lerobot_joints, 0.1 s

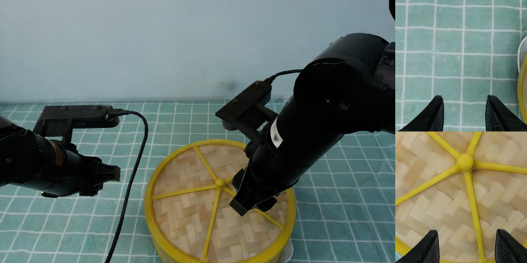R joints 44 86 -72 -1 65 0, 226 -58 194, 17 18 -97, 72 -69 0, 40. L joints -25 72 -48 10 47 -31, 266 200 162, 41 -1 -91, -2 -100 0, 28. Camera 14 13 538, 69 2 -72, -1 -100 -3
{"right_j1.pos": 44.5, "right_j2.pos": 86.1, "right_j3.pos": -72.2, "right_j4.pos": -0.8, "right_j5.pos": 65.5, "right_j6.pos": -0.3, "right_grip.pos": 40, "left_j1.pos": -25.5, "left_j2.pos": 71.8, "left_j3.pos": -47.9, "left_j4.pos": 10.1, "left_j5.pos": 46.6, "left_j6.pos": -30.7, "left_grip.pos": 29}

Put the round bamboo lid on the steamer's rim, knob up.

{"done": true}
